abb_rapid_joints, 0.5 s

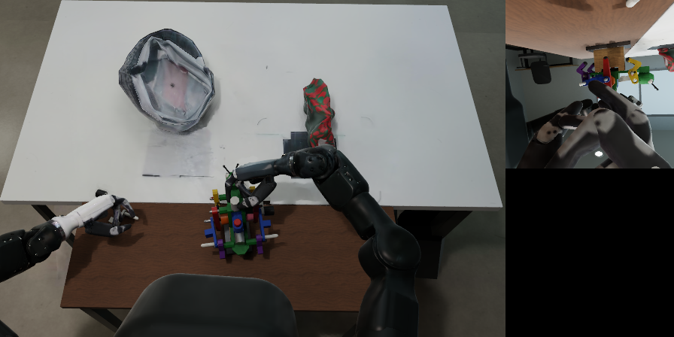R joints -72 -24 56 39 24 -15 54, 453 16 175, -79 56 -23, 57 82 3, 20, tips -74 91 151, -80 134 160, -83 101 130, -110 121 131, -96 103 84. L joints -67 70 -110 5 -43 -25 15, 431 259 101, -13 -97 -22, 98 -16 8, 18, tips 65 101 153, 69 142 159, 74 111 130, 101 133 132, 88 112 84. Camera 28 -40 1102, 49 2 -87, 5 -100 1
T_ROB_R: MoveAbsJ [-72.0,-24.4,55.8,39.4,23.8,-14.7,53.8], vmax, fine, tool0;
T_ROB_R: g_MoveTo 19.5;
T_ROB_R: Set_thumb [-73.9,91.2,151.1];
T_ROB_R: Set_index [-80.2,133.9,160.3];
T_ROB_R: Set_middle [-82.7,101.5,129.6];
T_ROB_R: Set_ring [-110.3,120.9,130.8];
T_ROB_R: Set_little [-96.5,103.3,84.4];
T_ROB_L: MoveAbsJ [-67.3,70.0,-109.8,4.7,-43.1,-24.6,14.6], vmax, fine, tool0;
T_ROB_L: g_MoveTo 18.2;
T_ROB_L: Set_thumb [64.8,100.6,153.4];
T_ROB_L: Set_index [68.8,142.1,158.6];
T_ROB_L: Set_middle [73.8,110.9,130.1];
T_ROB_L: Set_ring [101.2,132.7,132.2];
T_ROB_L: Set_little [88.4,111.7,83.6];

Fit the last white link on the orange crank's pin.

T_ROB_R: g_MoveTo 0.0;
T_ROB_R: Set_thumb [-74.0,90.4,151.2];
T_ROB_R: Set_index [-80.2,133.6,160.2];
T_ROB_R: Set_ring [-110.3,120.8,130.8];
T_ROB_L: MoveAbsJ [-48.7,68.5,-73.6,21.5,-24.7,-25.8,-8.8], vmax, fine, tool0;
T_ROB_L: g_MoveTo 24.3;
T_ROB_L: Set_thumb [64.7,101.3,153.1];
T_ROB_L: Set_index [68.7,141.5,158.4];
T_ROB_L: Set_middle [73.7,110.9,130.0];
